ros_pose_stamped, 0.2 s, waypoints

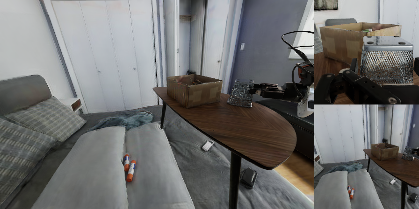R 518 -121 78, 79 62 0, 62 -79 0, 88. Camera 130 441 257, 87 -27 -41, -31 -95 -4
pose: {position: {x: 0.5182, y: -0.1214, z: 0.0784}, orientation: {x: -0.668, y: -0.230, z: -0.668, w: 0.233}}
gripper: {position: 0.0876}

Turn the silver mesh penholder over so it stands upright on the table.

pose: {position: {x: 0.5323, y: -0.1115, z: 0.0825}, orientation: {x: -0.668, y: -0.236, z: -0.666, w: 0.233}}
gripper: {position: 0.0499}
